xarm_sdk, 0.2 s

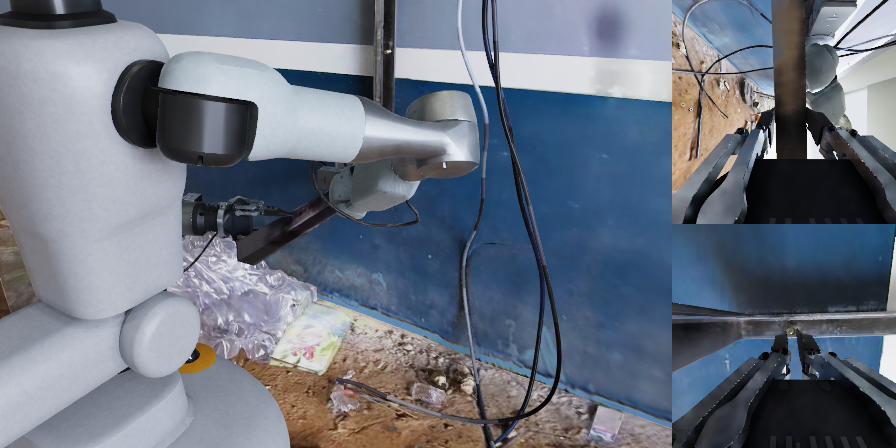R 733 -31 504, 94 33 -1, 1 0 100, 12. L 361 -42 453, 44 -90 0, 0 0 100, 39. Camera -478 -712 955, 75 50 -42, 56 -83 0
right.set_servo_cartesian([733.2, -30.6, 503.8, 90.5, 0.0, 109.2])
right.set_gripper_position(112)
left.set_servo_cartesian([360.9, -41.8, 452.6, 90.0, 0.0, 25.9])
left.set_gripper_position(356)

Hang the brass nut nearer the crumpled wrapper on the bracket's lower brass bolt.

right.set_servo_cartesian([734.9, -29.7, 504.0, 90.5, 0.1, 109.3])
right.set_gripper_position(3)
left.set_gripper_position(252)
